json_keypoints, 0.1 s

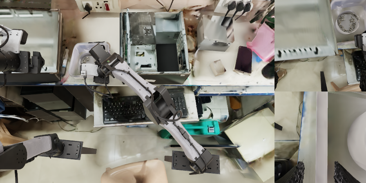R 349 190 130, 1 50 -86, 98 16 10, 37. L 277 358 411, 47 0 -88, 1 -100 1, 94. Camera 6 -36 1009, 31 2 -95, 9 -100 1
{"right": {"points": [347.7, 129.3, 233.4, 320.6, 185.1, 126.8, 376.5, 194.0, 132.4]}, "left": {"points": [220.7, 357.9, 517.5, 277.5, 300.6, 412.0, 276.1, 414.6, 410.9]}}

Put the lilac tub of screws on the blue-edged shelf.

{"right": {"points": [349.3, 131.4, 242.9, 324.8, 191.2, 137.9, 379.8, 199.7, 144.9]}, "left": {"points": [220.6, 357.8, 517.6, 277.4, 300.5, 412.1, 276.0, 414.5, 411.0]}}
